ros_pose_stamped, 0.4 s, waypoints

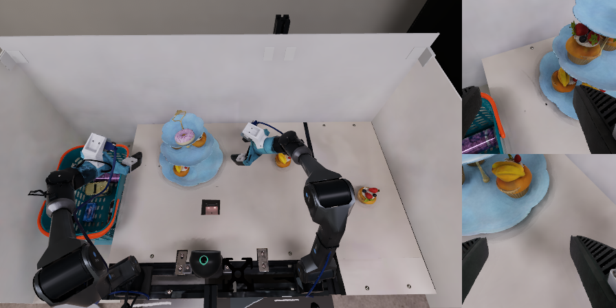R 443 -81 96, 37 63 -68, 86 -51 1, 82. L 367 313 208, 77 -33 -54, -40 -92 -1, 92. Camera -93 -30 935, 52 -1 -85, -2 -100 1
right_pose: {position: {x: 0.4428, y: -0.0812, z: 0.0963}, orientation: {x: -0.795, y: -0.457, z: -0.346, w: 0.195}}
right_gripper: {position: 0.0823}
left_pose: {position: {x: 0.3666, y: 0.3133, z: 0.2079}, orientation: {x: 0.859, y: -0.181, z: 0.470, w: 0.095}}
left_gripper: {position: 0.0916}

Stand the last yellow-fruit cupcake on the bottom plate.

right_pose: {position: {x: 0.4186, y: -0.1578, z: 0.1055}, orientation: {x: -0.884, y: -0.284, z: -0.366, w: 0.061}}
right_gripper: {position: 0.0834}
left_pose: {position: {x: 0.3671, y: 0.3129, z: 0.2073}, orientation: {x: 0.859, y: -0.181, z: 0.469, w: 0.094}}
left_gripper: {position: 0.0923}
